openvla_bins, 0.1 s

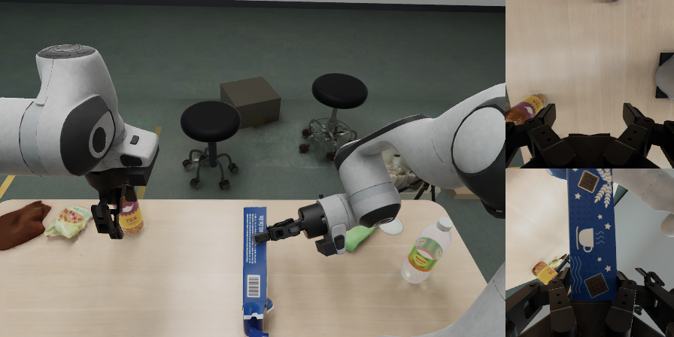R 13 158 810, -96 27 -6, 3 -11 -99, 49. L -246 91 674, -2 74 67, -3 67 -74, 85. Camera 839, 3 -73 -69

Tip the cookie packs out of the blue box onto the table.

128 120 136 128 128 129 147 128 128 128 128 128 128 255
